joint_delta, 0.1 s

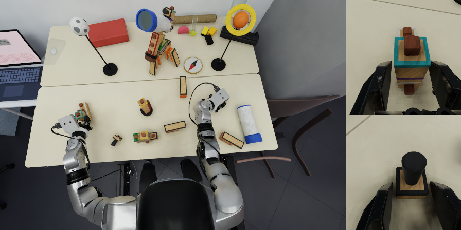R joints -56 -2 -22 58 19 3 -58, 396 -254 11, 42 -76 -50, -87 -49 0, 40. L joints -10 54 17 8 -52 37 2, 321 395 60, 82 29 -50, 33 -95 0, 40. Camera 138 0 703, 27 -1 -96, -5 -100 0

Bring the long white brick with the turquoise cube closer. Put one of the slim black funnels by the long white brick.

R497499498503500500500479 L500500500501500500499479
